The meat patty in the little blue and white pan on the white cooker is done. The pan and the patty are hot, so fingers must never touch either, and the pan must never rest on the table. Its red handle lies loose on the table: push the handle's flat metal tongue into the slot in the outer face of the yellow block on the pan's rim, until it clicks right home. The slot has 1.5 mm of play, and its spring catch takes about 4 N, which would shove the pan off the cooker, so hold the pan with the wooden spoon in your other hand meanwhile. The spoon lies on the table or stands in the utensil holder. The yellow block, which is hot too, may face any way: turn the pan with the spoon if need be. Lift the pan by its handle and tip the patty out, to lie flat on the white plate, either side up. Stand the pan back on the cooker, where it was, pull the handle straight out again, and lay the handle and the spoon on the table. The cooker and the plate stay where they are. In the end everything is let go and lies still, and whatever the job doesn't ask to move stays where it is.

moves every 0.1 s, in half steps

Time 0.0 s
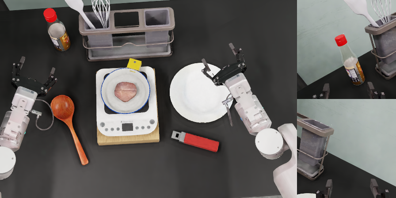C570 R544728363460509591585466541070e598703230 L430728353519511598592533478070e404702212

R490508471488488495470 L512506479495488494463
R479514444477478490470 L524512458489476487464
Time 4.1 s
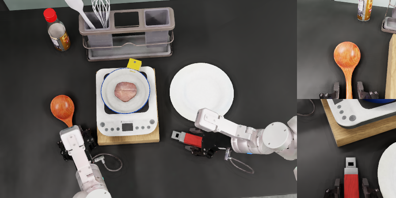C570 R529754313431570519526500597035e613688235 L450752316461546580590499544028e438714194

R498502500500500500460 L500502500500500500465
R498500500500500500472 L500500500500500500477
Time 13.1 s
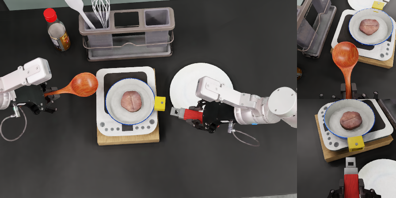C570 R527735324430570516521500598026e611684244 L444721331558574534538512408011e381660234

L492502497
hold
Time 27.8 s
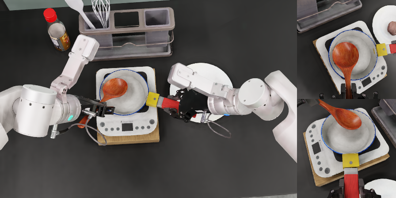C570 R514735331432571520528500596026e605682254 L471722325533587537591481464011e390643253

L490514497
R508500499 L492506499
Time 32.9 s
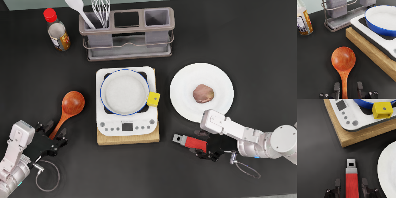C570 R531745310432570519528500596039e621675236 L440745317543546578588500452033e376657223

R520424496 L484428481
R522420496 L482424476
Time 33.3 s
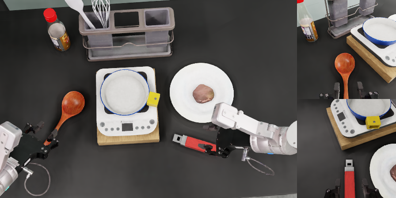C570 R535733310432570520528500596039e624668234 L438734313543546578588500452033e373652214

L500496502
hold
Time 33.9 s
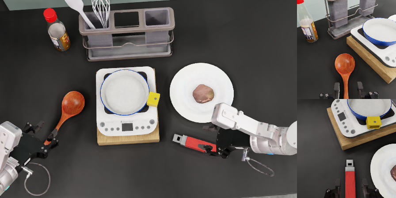C570 R535733309432570520528500596039e624668234 L438734313543546578588500452033e373652214

hold
hold
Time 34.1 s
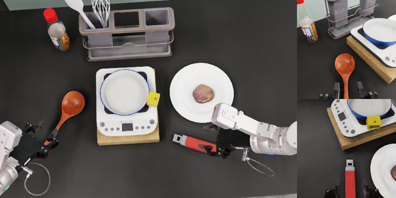C570 R535733309432570520528500596039e624668234 L438734313543546578588500452033e373652214

hold
hold
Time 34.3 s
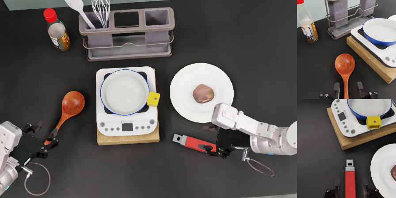C570 R535733309432570520528500596039e624668234 L438734313543546578588500452033e373652214

hold
hold
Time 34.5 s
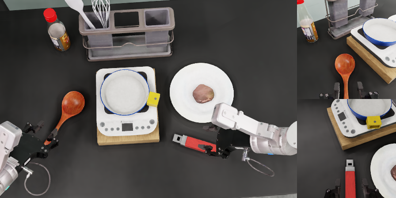C570 R535733309432570520528500596039e624668234 L438734313543546578588500452033e373652214

done
